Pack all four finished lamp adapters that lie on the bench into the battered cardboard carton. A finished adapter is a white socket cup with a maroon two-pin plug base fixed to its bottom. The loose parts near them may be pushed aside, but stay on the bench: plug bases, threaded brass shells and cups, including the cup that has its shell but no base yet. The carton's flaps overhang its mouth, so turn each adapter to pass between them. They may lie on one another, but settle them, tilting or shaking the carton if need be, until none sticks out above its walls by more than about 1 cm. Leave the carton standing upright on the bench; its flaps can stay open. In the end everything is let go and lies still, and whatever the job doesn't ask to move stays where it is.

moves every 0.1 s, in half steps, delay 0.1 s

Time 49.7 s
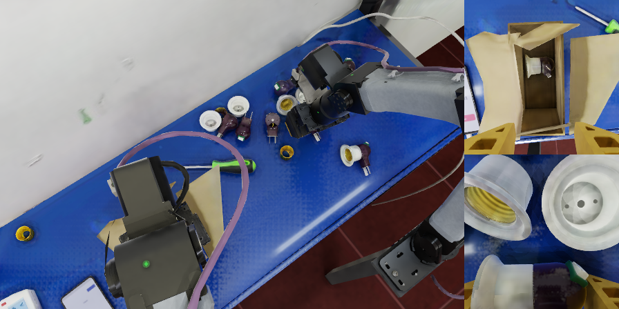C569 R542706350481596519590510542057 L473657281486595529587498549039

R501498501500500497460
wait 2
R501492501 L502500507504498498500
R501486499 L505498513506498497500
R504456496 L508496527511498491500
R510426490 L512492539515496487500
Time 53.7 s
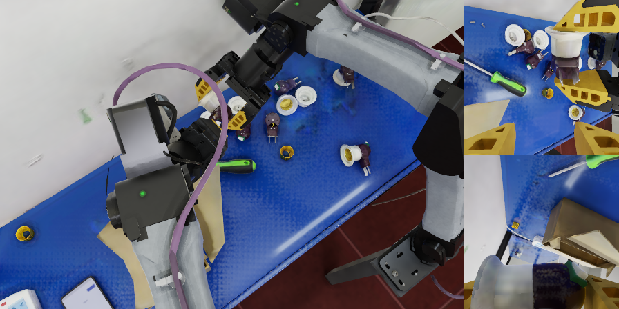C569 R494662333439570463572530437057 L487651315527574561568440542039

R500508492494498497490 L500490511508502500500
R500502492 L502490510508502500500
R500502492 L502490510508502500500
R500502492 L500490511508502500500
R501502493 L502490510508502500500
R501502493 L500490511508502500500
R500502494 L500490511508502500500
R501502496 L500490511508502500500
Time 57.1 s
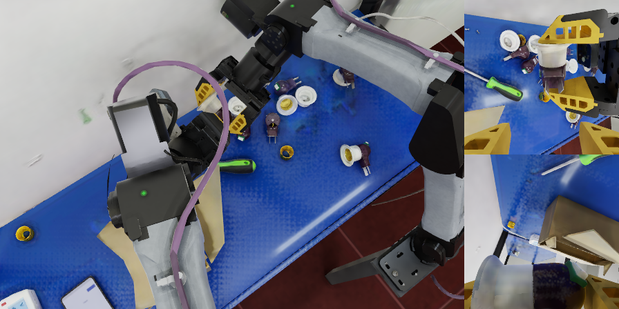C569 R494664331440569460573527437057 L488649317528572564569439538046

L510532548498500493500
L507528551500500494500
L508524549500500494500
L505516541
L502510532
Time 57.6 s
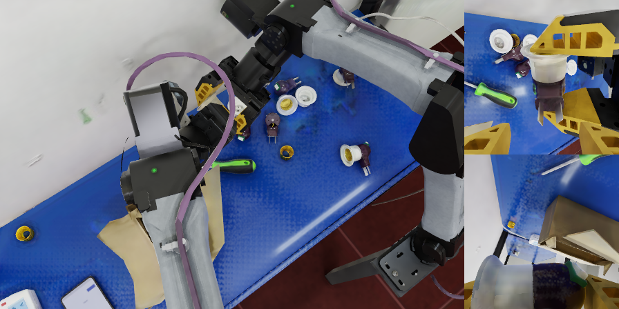C569 R494664331440569460573527437057 L491655324531572562568437538046

L499506524
L499504518
L496506516
L496508513500496500500
L495508511
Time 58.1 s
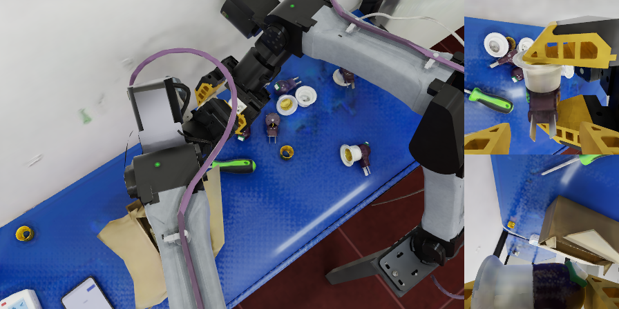C569 R494664331440569460573527437057 L491655326531571563568436537046

L496510510
L496512507
L495512506
L495514506
L495514506
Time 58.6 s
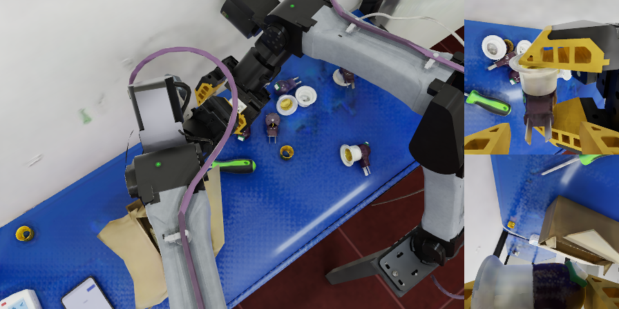C569 R494664331440569460573527437057 L492655327531570564567436537046

L495514506
L495514506
L495514506
L496514504
L496512504
L496508502
L496506502
L496506502
L496506502
L496506502
L496506502
L496506502
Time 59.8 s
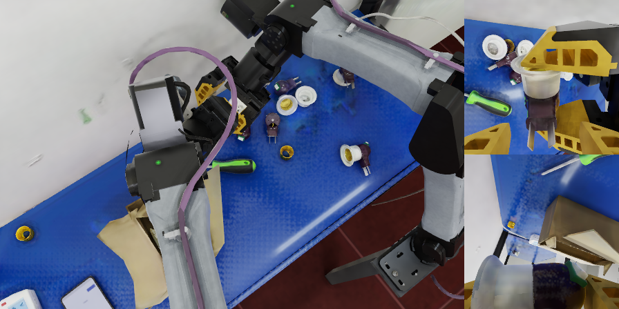C569 R494664331440569460573527437057 L491656327531570564567436538046

L497504500
hold
hold
hold
L499502499499500501460
L499502499500500500460
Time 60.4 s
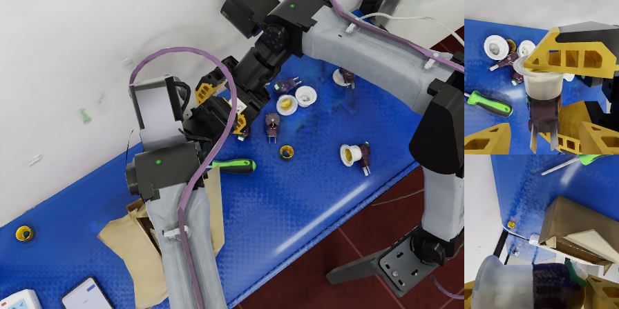C569 R494664331440569460573527437057 L491656327531571564567436538035

L500502500500500500476
L501500499501502499484
L501500499501500499484
L501500499501500499484
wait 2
R501498499500500500526
R501498499500500500526
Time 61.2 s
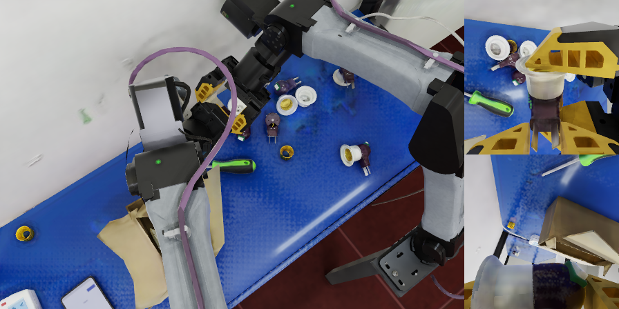C569 R494664331440570460573527437058 L491656327530571564567437539017

R501500499500500500523
L503502497
L501502496
L501500496
R503500503 L503498497
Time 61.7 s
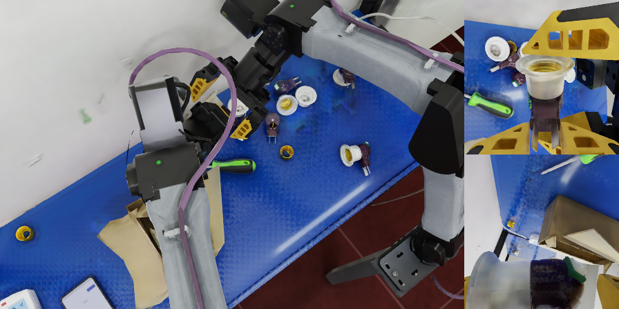C569 R494664331440569460573527437082 L491656327530570564567436539017

R503498503 L503498497
R517486511 L503498497
R530474518503500500500 L503498497
R560470529517496500500 L500496492496502502490
R586472540528492499500 L495494487494500503490
R620490539549482497500 L483488465482498510490
R645504530569474494500 L469484443471496519490
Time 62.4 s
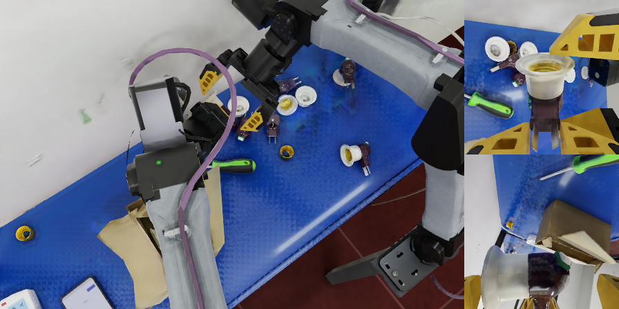C569 R500662335441571461575530441082 L491657327530571564567437539017

R665528515582466486500 L453476407456498530490
R667542518591460482500 L443478377443500537490
R665558521593454478500 L436500338425502542490
R662566526594452473500 L432524307412506544490
R661572522591450468500 L442546291406512541490
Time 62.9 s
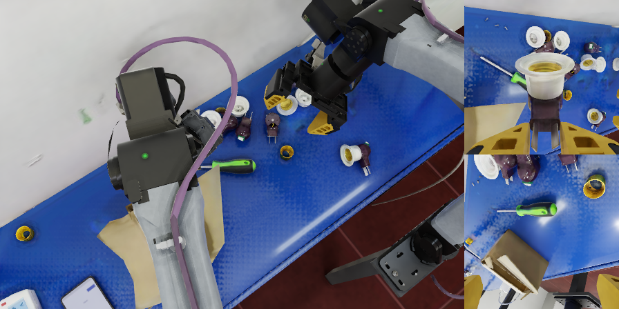C569 R531668333453586481587541472082 L483652314515587547575459551017

R662574518588448462500 L447554285405518537490
R656574515582448457500 L459548310419518528490
R653576518578450452500 L468544330430518522490
R628570522568458454500 L481524372450514516490
R606564528558466459500 L487504408466512509490
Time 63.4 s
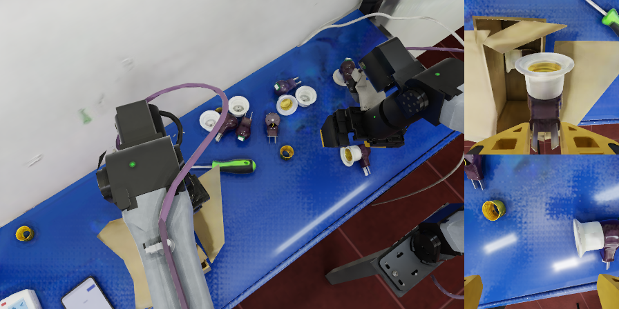C569 R559684328473596505596526514082 L475664288500600506583497555017

R568540539547476470500 L494490434478508506490
R545524545539486479500 L497486442482506505490
R527506545532494486500 L498486443483504503490
R521498536527500489500 L500484445483502500490
R519496529521502492500 L500486448483502500490
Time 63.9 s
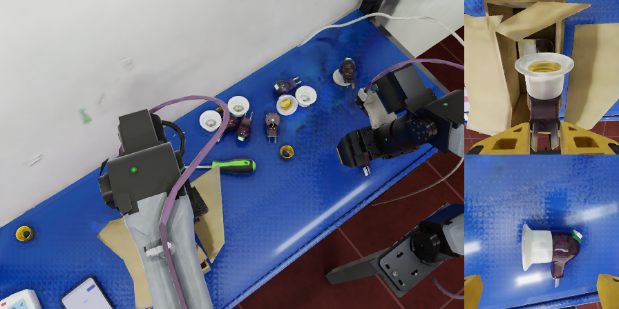C569 R568692329483597518594511531082 L474665285496600501585502552017

R519498524518504492500 L500486448483502500490
R515498514511504494500 L500486448483502500490
R511500505504504496500 L500486448483502500490
R511500505504504496500 L500484448483502500490
R511500505504504496500 L500486448483502500490
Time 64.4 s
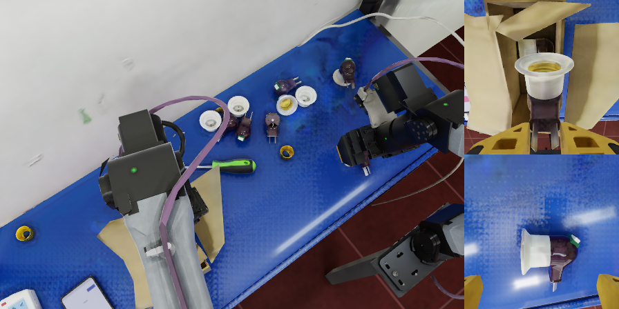C569 R568691330483597519594510532082 L474665285496600501585503552017

R514500505505506494500 L501486452484502499490
R514500505505506494500 L503488456486502500490
R516500507505506494500 L503488456486500500490
R514500505505506494500 L504488457484500499490
R513500507505506494500 L504490457484500499490
R513500507504506496500 L504490457484500499490
R513500507504506496500 L504490457486500498490
R513500507505506494500 L504490457486500498490
R514500508505506494500 L506490459486500498490
R514500508505506494500 L506490459486500498490
R513500507505506494500 L506490459486500498490
R513500507505506494500 L506490459486500498490
R513500507504506496500 L506490459486500498490
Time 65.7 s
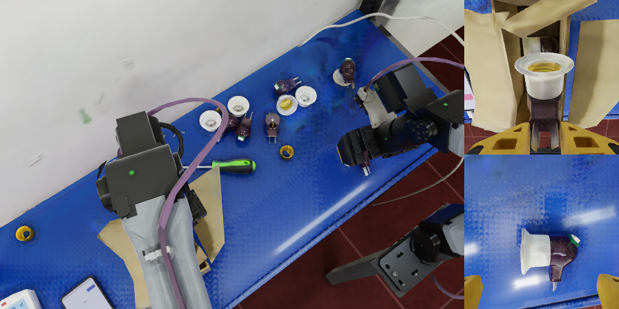C569 R568691330484597519594510532082 L473665284496600500585504552017

R513500507504506496500 L505490463487502499490
R513500507504506496500 L505492469489502500490
R514500508505506494500 L504496479492502500490
R514500508505506494500 L502498483493500499490
R514500508505506494500 L504500487493500499490
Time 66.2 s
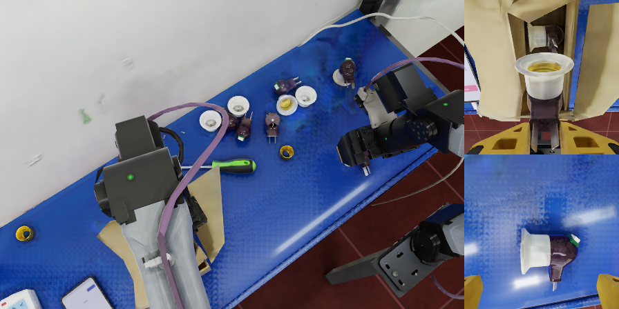C569 R568691330484597519594510532082 L473663280496600497585505552017

R514500508505506494500 L504500487493500499490
R514500508505506494500 L503500489
R513500507506504497500 L503500489
R511500505506504497500 L501500490
R509500505506504497500 L501500490
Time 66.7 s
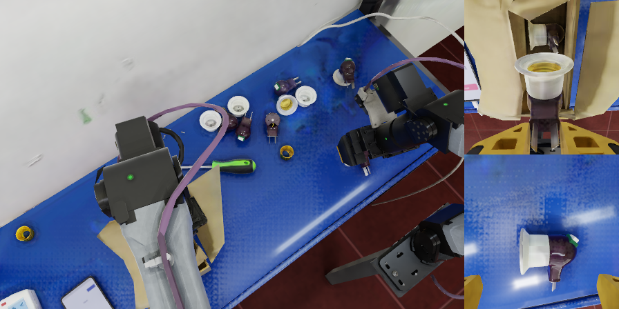C569 R568691330484597519594509532082 L474663280496600496585506552017

R509500505506504497500 L501500490
R507500504 L501500490
R507500504 L501500490
R507500504 L503500491
R507500504 L501500496
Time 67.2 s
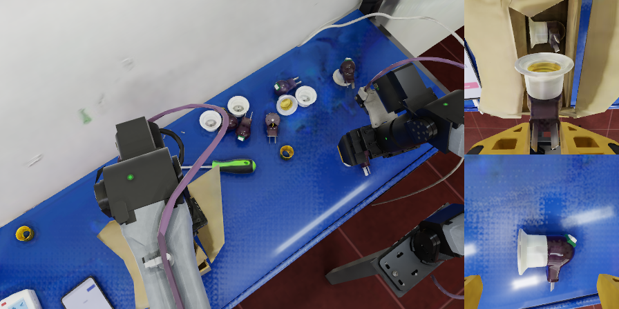C569 R569691330485597520594508532082 L474663279496600495585506552017

R506500503
R506500503
R506500503
R506500503
R504500501
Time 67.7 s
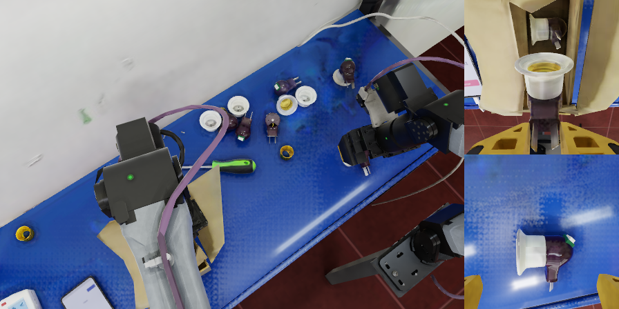C569 R569691330485597520595508531082 L474663278496600494585507552017

R504500501
R504500501
R504502501
R504502501
R504502501
R504510504 L499504501
R504518507504506501500 L500506500501500499490
R503538511503508503500 L501518499503500494490
R500554517503510503500 L504528496504500490490
R499558518503508503500 L507542493503500489490
R496554518504504504500 L513548495504500490490
R492540520507502504500 L513548501505504491490
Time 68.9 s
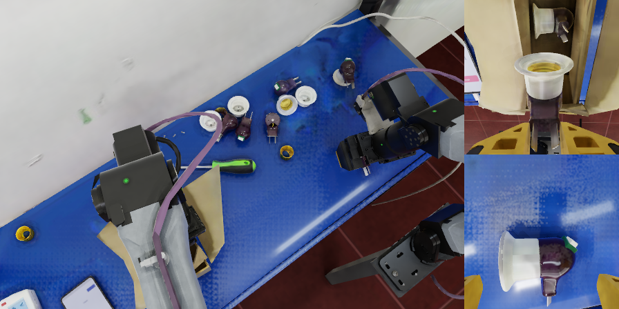C569 R570700329487597518596508529082 L473667275498599489585507552017

R491534521509502505500 L513546504507506493490
R491526519507500504500 L507542504504530490490
R492520514506500503500 L501542501501552487490
R493512510506500503500 L496536502498570487490
R496508507 L493538502497578486490
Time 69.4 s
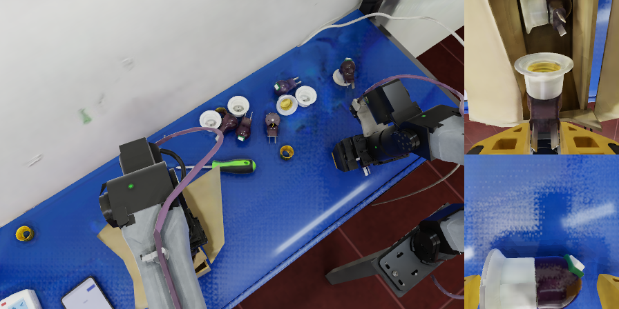C569 R569705331486597520596508528082 L475674274501599486592505539017

R499508504 L493536502494584486490
R499506504 L490538502493586487490
R499506504 L490536502494586486490
R500506503 L490534502494586486490
R500506503 L493530507500586483490
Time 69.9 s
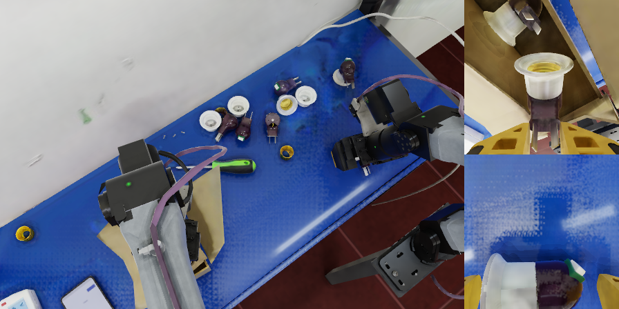C569 R569705332485597521596508528082 L474677274500598482600498491017

R500506503 L496526510502586480490
R500506503 L498524514504586479490
R500506503 L498522517505588477490
R499506501 L503530517504588479490
R499504501 L509538517504590479490
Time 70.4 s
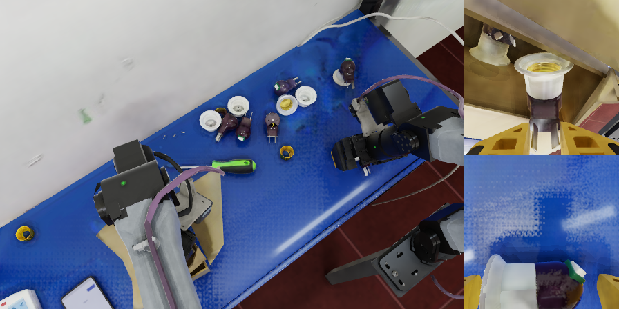C569 R569705332485597522596508528082 L474678275500598481581489443017

L509546517502572483490
L509556511500558489490
L507562510498536493490
L503564511500520500490
L496554524506512505490
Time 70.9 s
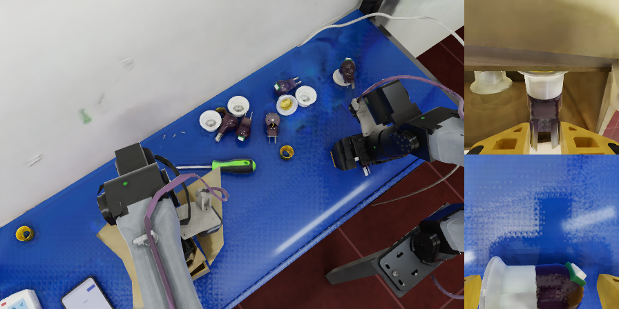C569 R569705332485596522596509528082 L474684276499598481556485419017

L492546534510508510490
L487534540514506511490
L487530540516504512490
L490526531513504510490
L494522524510504507490
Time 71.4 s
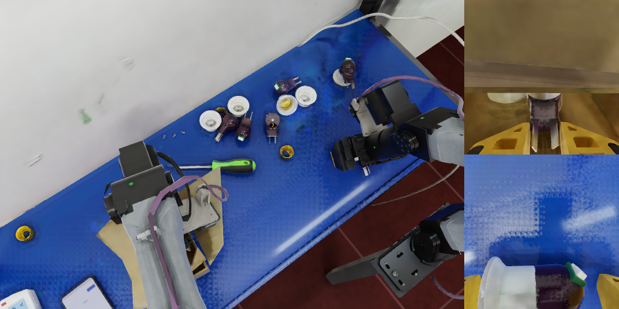C569 R569706332485596522596509528082 L472687281492599487555494416017

L500520517507504504490
L503520511504504501490
L507520507
L509520505
L509520505
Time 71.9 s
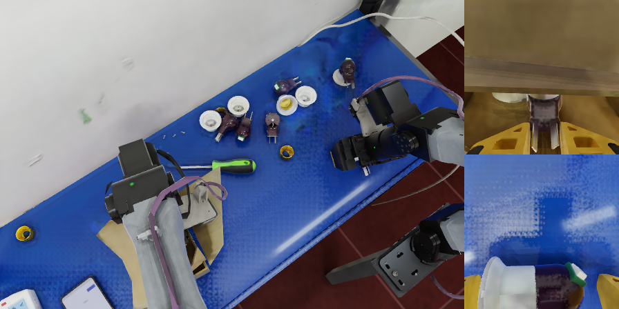C569 R569706332485596522596509528082 L470688283489599490554498416017

L509520505
L509520505
L509520505
L509520505
L507516504
L504510504
L503506503
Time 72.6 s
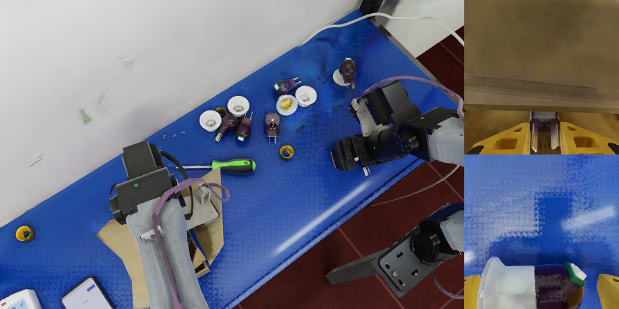C569 R569706332485596522596508528082 L471689283489599491553498416017

L501506501
L503506500
L503506500
L504506498
L504506498
L504506498
L504506498
L504506498
L504504498
L503504500
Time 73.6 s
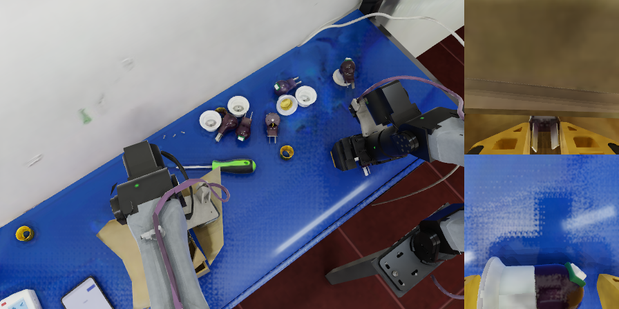C569 R569706332485596522596508528082 L471690283489599492553499415017

hold
hold
R500500500500500500460 L501500499501500499514
R500500500500500500460 L501500499501500499513
R500500500500500500460 L501500499500500500511
R500500500500500500460
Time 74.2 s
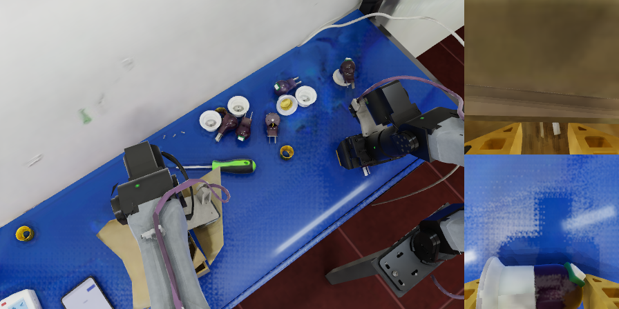C569 R569706332485596522596508528057 L471690283489599491553498415029

R500500500500500500460
R500500500500500500460
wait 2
R500494500 L501482501
R501488499 L503466503
R504458496 L506432505
R505428491 L509400505501498499500
R503384491500502503490 L513388510506486497500
